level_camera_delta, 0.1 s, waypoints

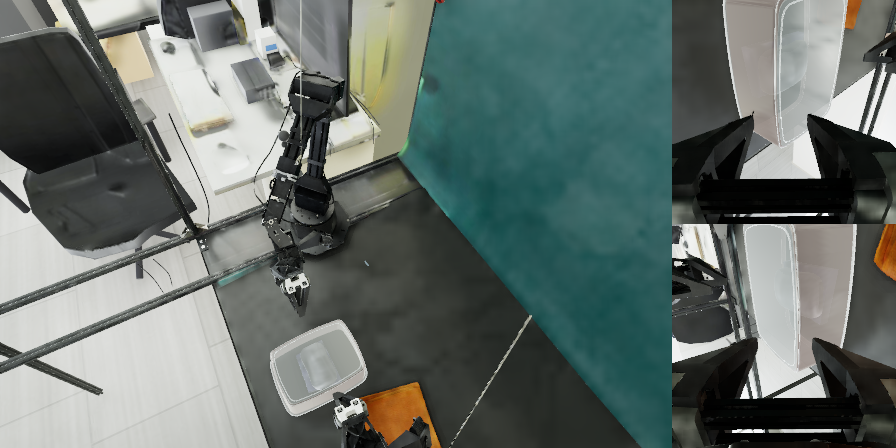R 12 829 144, -33 52 78, 20 85 -48, 43. L -83 825 354, 29 69 -66, 31 -73 -62, 43. Camera 951, 0 82 58, 100 0 0

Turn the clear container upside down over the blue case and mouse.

R498503494499498498501 L494504501501502500501
